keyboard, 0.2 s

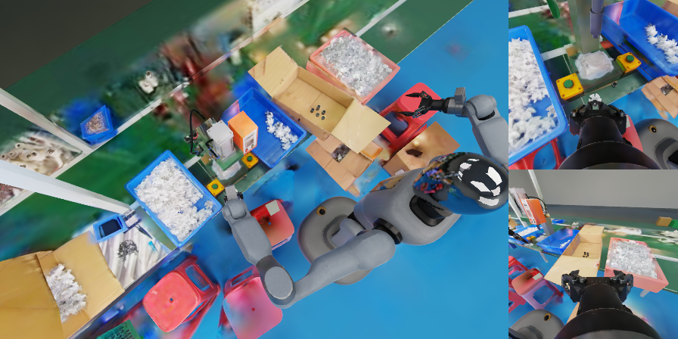R 720 1116 670, -73 57 38, 47 1 88, 103. L -107 1329 271, -10 90 42, 97 0 24, 18. Camera 1373, 0 96 29, 100 0 0

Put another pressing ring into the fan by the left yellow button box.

L> a1 f7 w6 x18
